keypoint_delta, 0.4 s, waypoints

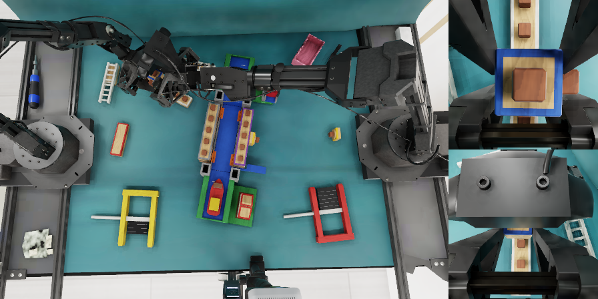R -171 694 342, -67 66 34, 47 3 88, 30. L -198 781 358, 43 87 -23, -47 0 -88, 31. Camera 800, 0 98 21, 100 0 0

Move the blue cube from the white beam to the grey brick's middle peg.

R499501498509502513495502487 L498502498507500513493500487
